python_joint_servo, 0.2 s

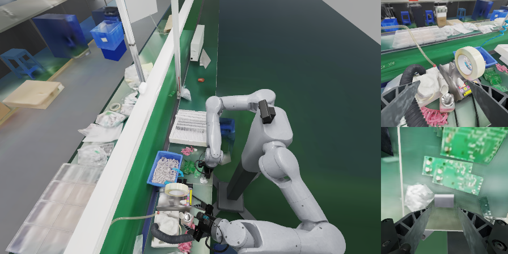R joints -15 -82 -22 -97 158 -8 -69, 279 76 19, 9 0 -100, 1 -100 0, 41. L joints 153 -35 -160 -118 -57 42 -37, 354 406 289, 74 -30 -60, -36 -93 1, 78. Camera 331 566 1117, 8 -63 -77, -99 -12 0
right.servo_j([-0.270, -1.436, -0.391, -1.698, 2.753, -0.131, -1.200])
right.gripper.move(0.041)
left.servo_j([2.662, -0.614, -2.790, -2.063, -0.988, 0.733, -0.643])
left.gripper.move(0.078)

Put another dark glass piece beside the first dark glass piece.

right.servo_j([-0.270, -1.432, -0.391, -1.700, 2.753, -0.131, -1.198])
